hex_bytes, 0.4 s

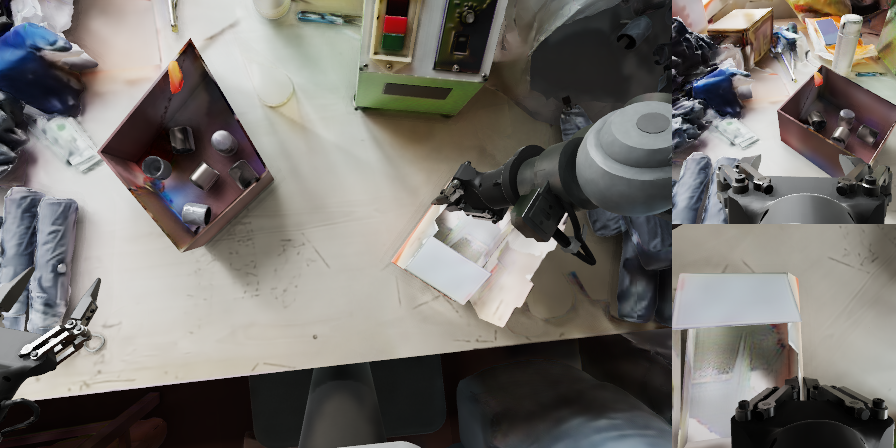R 154 651 55, -36 93 -6, -76 -26 59, 8. L -348 523 -48, 15 60 79, 99 -5 -15, 89. Camera 699, -1 100 3, 100 1 0

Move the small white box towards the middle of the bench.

9EBA1395688388A647FFF800800800800800800000
